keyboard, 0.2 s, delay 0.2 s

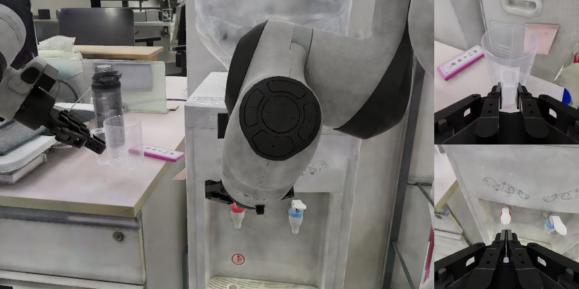R 43 318 609, -3 64 77, 100 0 4, 1. L -247 312 839, 75 62 22, 27 1 -96, 17. Camera 399, 0 35 94, 100 0 0

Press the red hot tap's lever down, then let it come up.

R> x1 L> x17
